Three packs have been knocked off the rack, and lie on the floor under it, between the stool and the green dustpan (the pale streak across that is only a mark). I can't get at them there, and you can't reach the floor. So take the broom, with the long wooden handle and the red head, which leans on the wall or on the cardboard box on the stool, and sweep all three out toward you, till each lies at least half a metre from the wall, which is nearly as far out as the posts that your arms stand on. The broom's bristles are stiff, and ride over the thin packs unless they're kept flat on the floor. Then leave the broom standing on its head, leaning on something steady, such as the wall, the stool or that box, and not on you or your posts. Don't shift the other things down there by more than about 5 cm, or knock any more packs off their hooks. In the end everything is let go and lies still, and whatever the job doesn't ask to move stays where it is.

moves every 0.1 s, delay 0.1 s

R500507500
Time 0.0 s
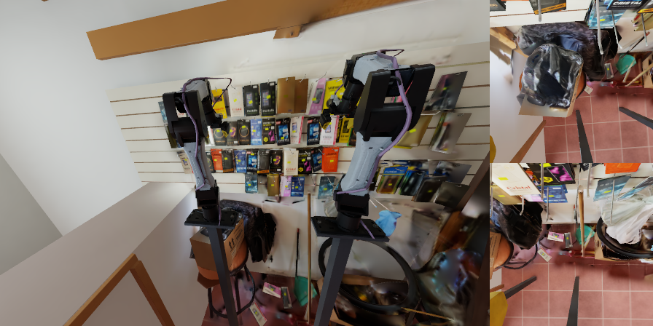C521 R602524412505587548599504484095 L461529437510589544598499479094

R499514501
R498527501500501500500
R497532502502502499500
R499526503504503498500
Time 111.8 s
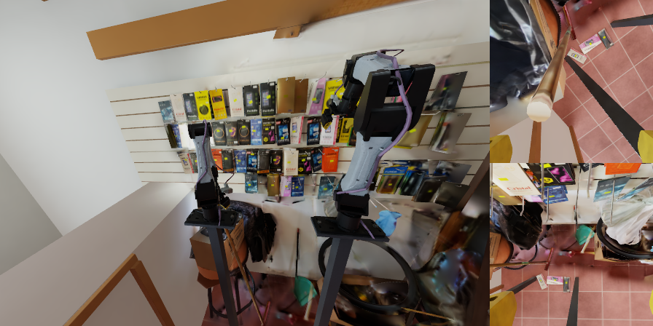C521 R602524412505587549599503484083 L456635424522597499572483433074

L500499494497499500500
L500499495
L499499496
L499499496
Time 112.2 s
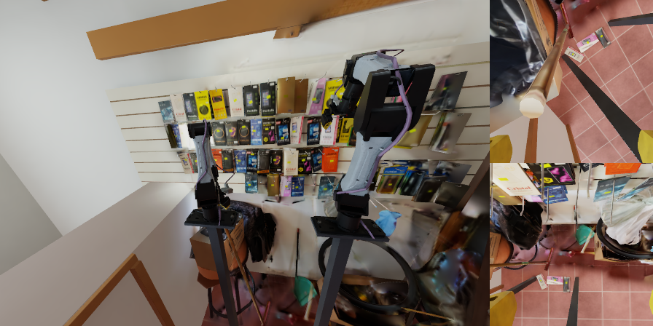C521 R602524412505587549599503484083 L456635423522597497572482433074

L499499497
L499499498
hold
hold
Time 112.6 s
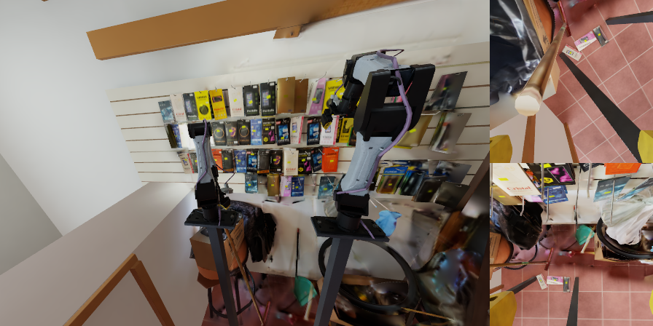C521 R602524412505587549599503484083 L457635422523597496572480434074

hold
hold
hold
hold
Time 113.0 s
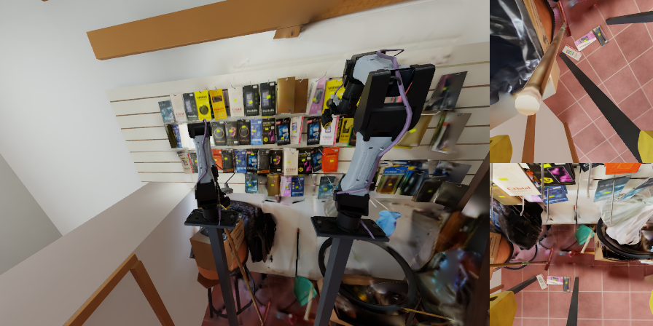C521 R602524412505587549599503484083 L456634422523597496572481434074

hold
hold
hold
hold
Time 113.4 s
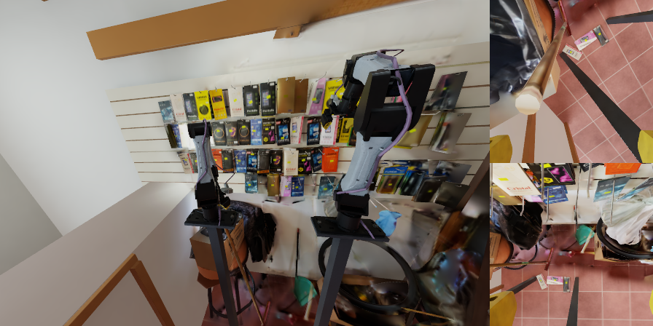C521 R602524412505587549599503484083 L456634422522597496572481434074

hold
hold
hold
hold
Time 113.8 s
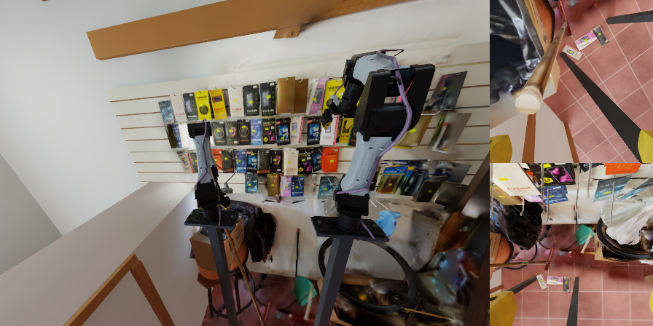C521 R602524412505587549599503484083 L456634422522597496572481434074

done
